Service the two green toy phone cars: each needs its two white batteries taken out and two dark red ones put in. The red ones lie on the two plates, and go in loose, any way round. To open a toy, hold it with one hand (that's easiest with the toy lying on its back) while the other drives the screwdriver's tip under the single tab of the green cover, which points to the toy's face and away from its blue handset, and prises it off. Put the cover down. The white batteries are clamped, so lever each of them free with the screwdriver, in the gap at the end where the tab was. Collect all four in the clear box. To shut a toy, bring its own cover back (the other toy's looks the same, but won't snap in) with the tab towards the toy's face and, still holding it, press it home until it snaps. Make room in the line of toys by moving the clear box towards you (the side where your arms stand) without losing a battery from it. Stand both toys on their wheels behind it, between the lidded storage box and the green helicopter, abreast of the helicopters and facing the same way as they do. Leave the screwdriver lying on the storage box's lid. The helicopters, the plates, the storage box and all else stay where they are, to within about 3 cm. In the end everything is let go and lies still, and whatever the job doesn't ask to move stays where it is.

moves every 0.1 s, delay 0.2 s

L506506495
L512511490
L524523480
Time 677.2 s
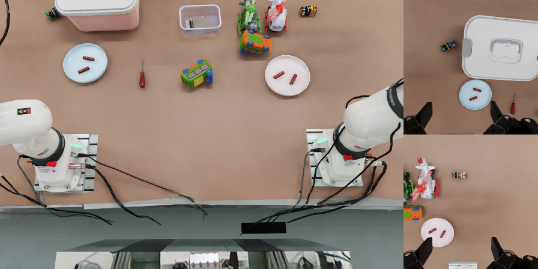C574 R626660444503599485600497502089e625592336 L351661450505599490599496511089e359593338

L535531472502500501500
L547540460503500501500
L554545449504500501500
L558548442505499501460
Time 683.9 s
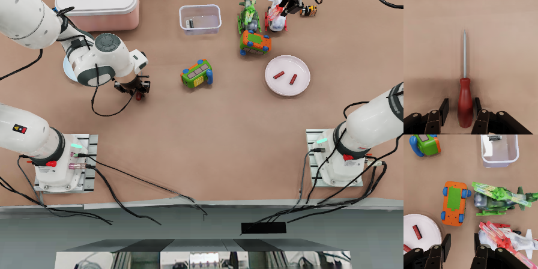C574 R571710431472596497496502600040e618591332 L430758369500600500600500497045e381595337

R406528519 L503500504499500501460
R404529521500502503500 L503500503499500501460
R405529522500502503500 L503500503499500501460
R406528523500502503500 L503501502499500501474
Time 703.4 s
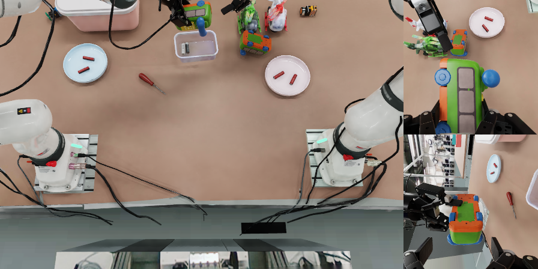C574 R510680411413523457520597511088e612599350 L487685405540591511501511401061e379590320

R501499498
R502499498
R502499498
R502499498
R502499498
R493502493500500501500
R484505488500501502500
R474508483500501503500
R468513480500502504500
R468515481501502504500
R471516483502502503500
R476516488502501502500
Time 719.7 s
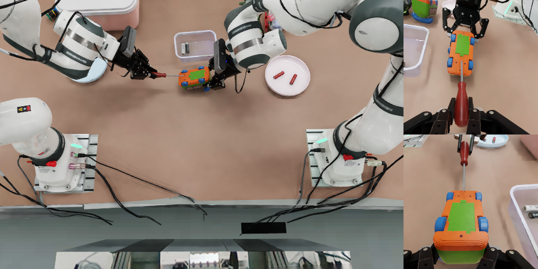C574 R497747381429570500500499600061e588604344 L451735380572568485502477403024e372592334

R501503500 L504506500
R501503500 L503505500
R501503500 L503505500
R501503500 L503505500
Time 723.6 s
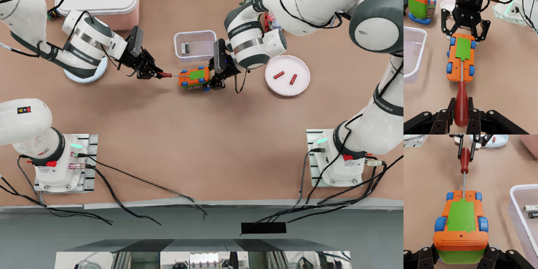C574 R497747381429570501500499600061e588604344 L457736380571568484501476403024e372594339

R501503500 L501502500
R501503500 L496504500
R501503500 L495503501
R501503500 L495502501
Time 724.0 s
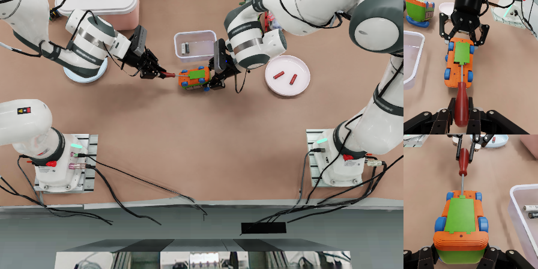C574 R497747381429570501500499600061e588604344 L460735380572568483500475403024e372595340

R501503499 L495501501
R501503499 L496500501
R501503499 L496500500
R501503499 L497500499
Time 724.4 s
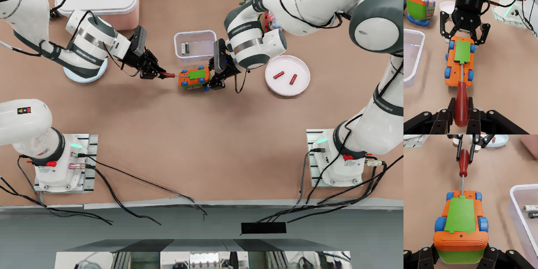C574 R497747381429570501500499600061e588604344 L460736380572568483501475403024e372595341

R501503499 L497500499
R501503499 L498500498
R502503499 L498500498
R502503499 L498500498
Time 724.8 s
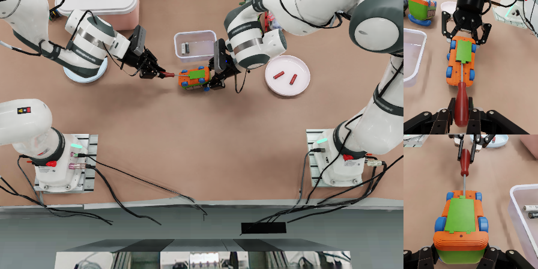C574 R497747381429570501500499600061e588604344 L459736381572568483501475403024e371595341

R502503499 L498500498
R502503499 L494500498500500499490
R502503499 L489500498
R502503499 L485499499500499498490
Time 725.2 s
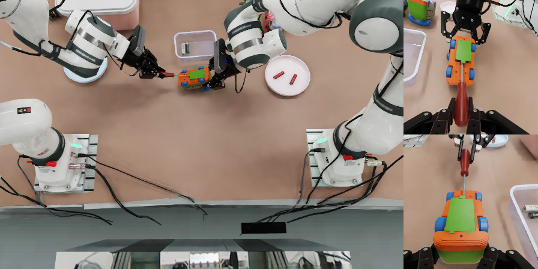C574 R497747381429570501500499600061e588604344 L459736381572568483501476403024e371595341

R502503499 L483498500
R502503499 L483490500
R502503499e495500494 L483483500500499500490
R502504499e493500493 L477468499501500504490
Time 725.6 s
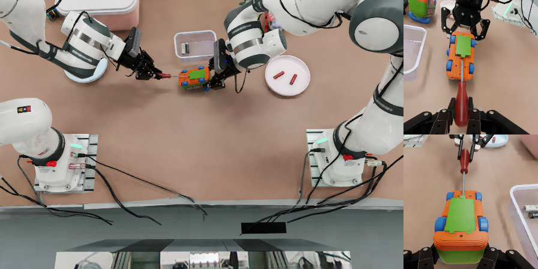C574 R497747381429570501500499600061e588604344 L455737380573567483500475403024e370595340

R502505499 L471457498501500508490
R503505499499501500528 L467452498501499510490
R503505498498501500528 L465452497502498512490
R504505498498501500528 L470461495503498511490
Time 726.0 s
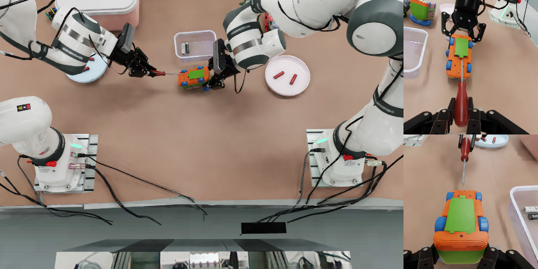C574 R497747381429571501499498600061e587605343 L450731381572566481499474404024e372592331

R503503498498501501521 L477470495502498509490
R500497500499500502509 L486481496502498506490
R496491501e500496492 L493488497500498503490
R492481501500500498500e502492485 L497493498
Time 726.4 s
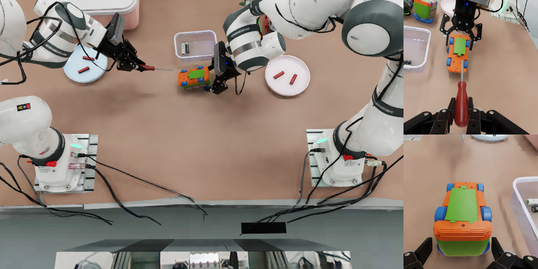C574 R499751381431572501500499600089e585606343 L442721380566573483501475403024e378589310

R491474499500500493500 L500494499
R490467496500499487500 L501494499
R490462496501499484500 L502494500
R490461496501499483500 L502494500
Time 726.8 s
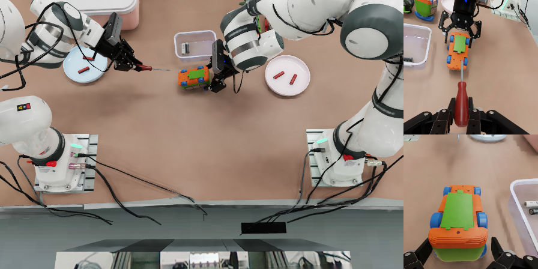C574 R497748382433574501500499600089e585605341 L440720379565574483502476403024e380589305

R492465497501500484500 L502494500
R497475497501500488500 L502495500
R502480497501500487500 L501497501
R506482497501500485500 L500498501
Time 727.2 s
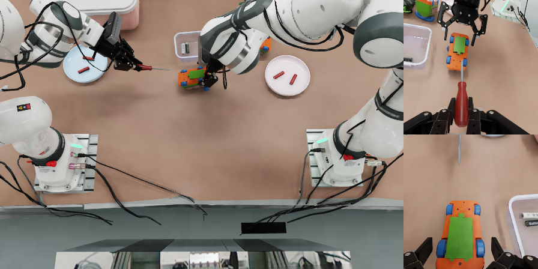C574 R491738381445584500499499600089e586602335 L440719379565574483503475403024e380589304

R505483497501500482500 L500500500
R506485494500500483500
R504484493500501479500
R500483495500501472500
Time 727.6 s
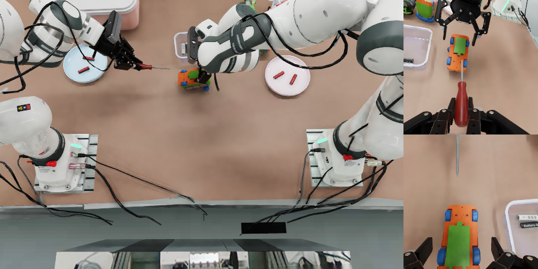C574 R490734382458591502499498600089e586601331 L441718379565574484504475403024e380589303

R495481499500501465500
R490480503501502463500
R487485509503501463500
R487494515505501467466
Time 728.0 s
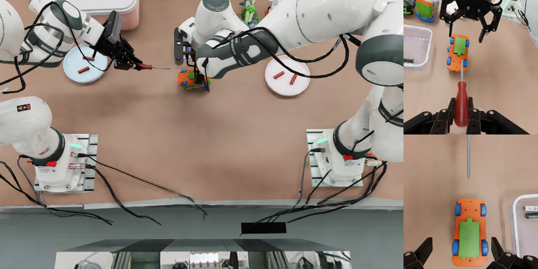C574 R490728378485599499498501600089e584601326 L441718379565574484504475403024e380589303

R488501518506501470466
R492505520506501476467
R495505520506501481484
R499503519506501488500
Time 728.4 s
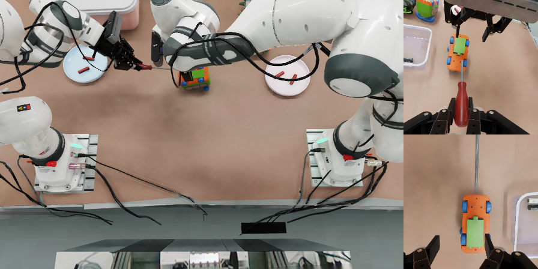C574 R486723376516599497497503600063e573608325 L441719379565574483504475403024e380589303

R503500518506502492500
R506498516506502495500
R508496514505502495500
R509497513505501496500
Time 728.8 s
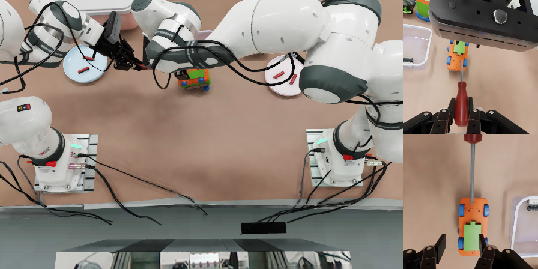C574 R483725377525597499497502600054e565616326 L441719379565574483504475403024e380589303

R507498510504501497500
R504501507502501498500
R502501504
R501502502
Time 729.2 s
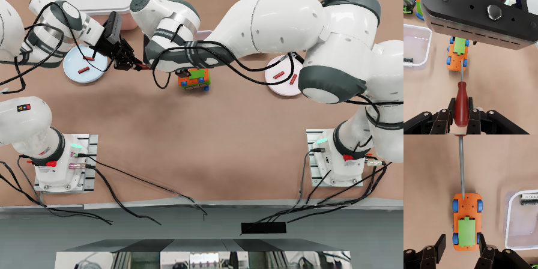C574 R485724380528596502498498600054e565616326 L441719379565574483504475403024e380589303

R499502502
R499501501
hold
hold
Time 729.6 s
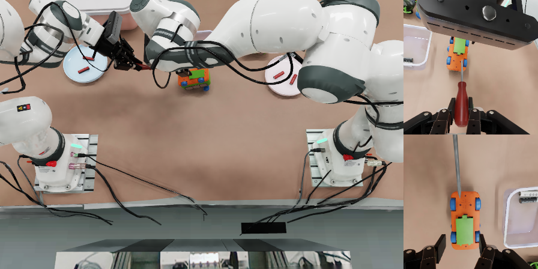C574 R485724381529596503499498600054e565616326 L441719379565574483504475403024e380589303

hold
R500500498
R500500498
R500500498
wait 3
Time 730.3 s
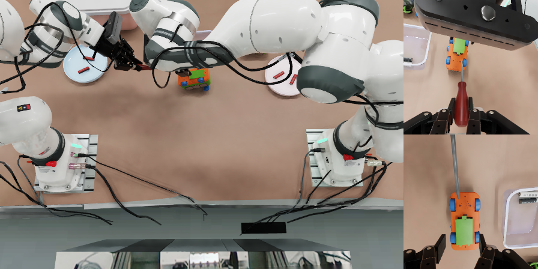C574 R485724381529596503499498600054e565617327 L441719379565574483504475403024e380589303

hold
R501509500
R501518500498499501500
R502526500
R502531501497499501500
R503531500498499502500
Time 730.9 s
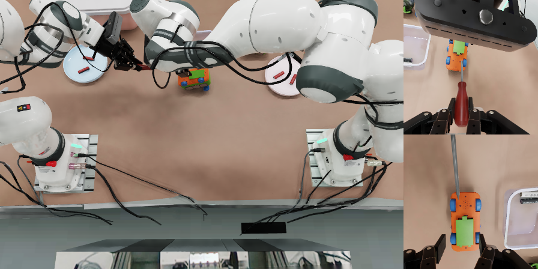C574 R486726381530596502499498600054e564617327 L441719379565574483503475403024e380589303

R503528499498499502500
R502523498498499503500
R502519496497499503500
R502514496497499503500
